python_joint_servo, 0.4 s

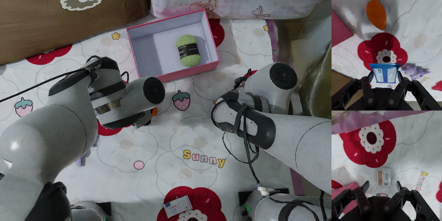R joints -8 -11 24 -166 31 158 89, 349 -216 86, 5 13 -99, -98 20 -2, 89. L joints 10 4 -38 -150 47 134 36, 381 205 71, 13 48 -87, -97 22 -2, 79. Camera 113 26 1111, 22 -2 -97, -7 -100 0
right.servo_j([-0.134, -0.196, 0.418, -2.892, 0.541, 2.753, 1.551])
right.gripper.move(0.089)
left.servo_j([0.183, 0.061, -0.666, -2.612, 0.822, 2.342, 0.622])
left.gripper.move(0.079)

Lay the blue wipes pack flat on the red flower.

right.servo_j([-0.133, 0.007, 0.429, -2.881, 0.575, 2.951, 1.522])
right.gripper.move(0.084)
left.servo_j([0.173, 0.205, -0.657, -2.575, 0.979, 2.330, 0.469])
left.gripper.move(0.059)
